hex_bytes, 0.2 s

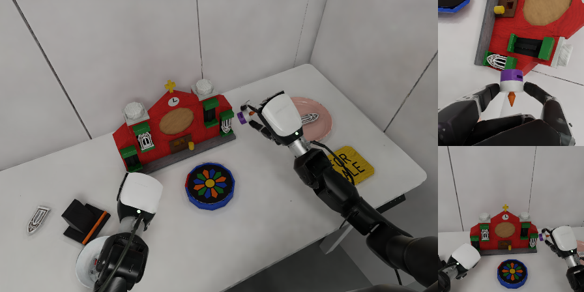R 76 624 570, -55 58 60, -46 -81 36, 34, tips -9 122 177, -7 178 178, -9 118 108, -35 125 113, -59 129 105. L -187 706 339, -30 93 22, 32 -12 94, 30, tips 8 123 181, 8 176 179, 12 122 112, 39 125 116, 64 129 106. Camera 789, 0 80 60, 100 0 0

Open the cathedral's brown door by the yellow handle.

8077FC7FF7FA808805DFE80080080080080080080080080080080080080080080079295D8327AC8DE8ADA67800800800800800800800800800800800800800800800
